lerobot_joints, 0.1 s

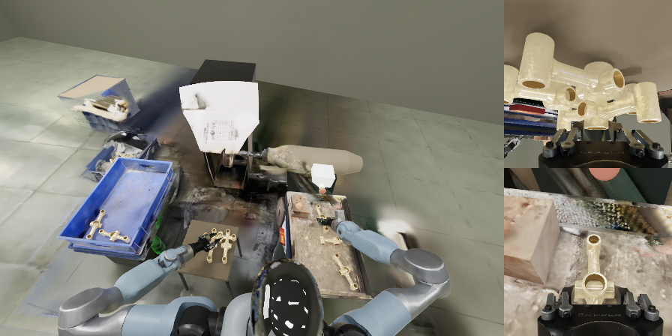R joints -138 -35 72 87 110 -9 12, 631 -334 499, 63 14 -77, 21 -98 0, 56. L joints 92 -7 -22 -107 120 14 -15, 427 269 533, 68 -60 -43, 66 75 0, 34. Camera -49 73 1656, 67 4 -74, 10 -99 3
{"right_j1.pos": -138.0, "right_j2.pos": -34.6, "right_j3.pos": 72.0, "right_j4.pos": 87.0, "right_j5.pos": 110.0, "right_j6.pos": -9.1, "right_j7.pos": 11.6, "right_grip.pos": 54, "left_j1.pos": 92.4, "left_j2.pos": -6.7, "left_j3.pos": -22.0, "left_j4.pos": -107.4, "left_j5.pos": 119.9, "left_j6.pos": 14.2, "left_j7.pos": -14.8, "left_grip.pos": 33}

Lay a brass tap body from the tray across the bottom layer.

{"right_j1.pos": -134.5, "right_j2.pos": -32.5, "right_j3.pos": 72.0, "right_j4.pos": 89.8, "right_j5.pos": 109.8, "right_j6.pos": -12.0, "right_j7.pos": 12.6, "right_grip.pos": 15, "left_j1.pos": 91.1, "left_j2.pos": -8.2, "left_j3.pos": -21.4, "left_j4.pos": -107.2, "left_j5.pos": 120.9, "left_j6.pos": 13.1, "left_j7.pos": -15.3, "left_grip.pos": 0}
